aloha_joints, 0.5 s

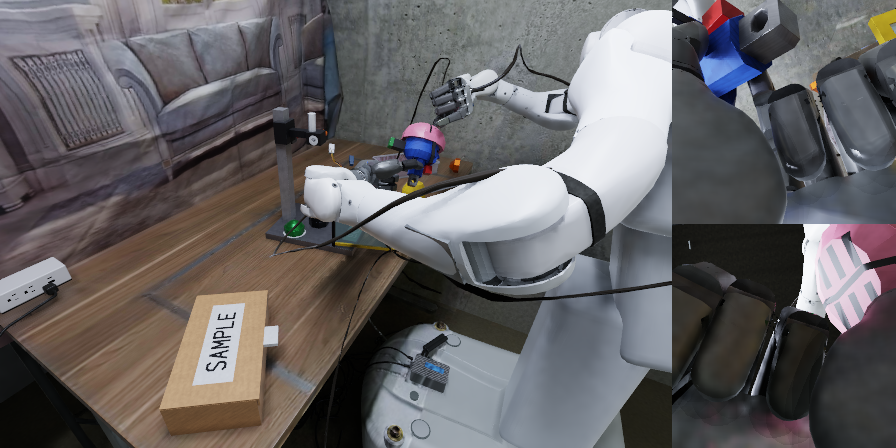R joints -58 -54 -3 -134 -100 38 -52, 324 17 328, 55 76 -34, 47 -62 -63, 91, tips -57 -109 234, -57 -221 234, -13 -140 136, 7 -140 130, 21 -146 122. L joints 39 70 37 -108 -52 -3 -57, 315 87 254, -83 -55 -9, 50 -66 -56, 29, tips -60 151 219, -59 188 219, -25 149 130, -6 151 126, 10 156 118. Camera 98 807 546, 44 -74 -51, -86 -51 0
[0.679, 1.221, 0.650, -1.887, -0.907, -0.060, -0.991, 0.30, -0.060, 0.151, 0.219, -0.059, 0.188, 0.219, -0.025, 0.149, 0.130, -0.006, 0.151, 0.126, 0.010, 0.156, 0.118, -1.016, -0.939, -0.048, -2.341, -1.745, 0.659, -0.910, 0.97, -0.057, -0.109, 0.234, -0.057, -0.221, 0.234, -0.013, -0.140, 0.136, 0.007, -0.140, 0.130, 0.021, -0.146, 0.122]

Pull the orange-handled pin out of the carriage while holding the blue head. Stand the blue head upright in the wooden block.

[0.679, 1.221, 0.650, -1.887, -0.907, -0.060, -0.991, 0.00, -0.060, 0.151, 0.219, -0.059, 0.188, 0.219, -0.025, 0.149, 0.130, -0.006, 0.151, 0.126, 0.010, 0.156, 0.118, -0.949, -0.907, -0.136, -2.313, -1.775, 0.658, -0.889, 1.00, -0.056, -0.110, 0.234, -0.056, -0.221, 0.234, -0.013, -0.140, 0.136, 0.007, -0.140, 0.130, 0.021, -0.146, 0.122]
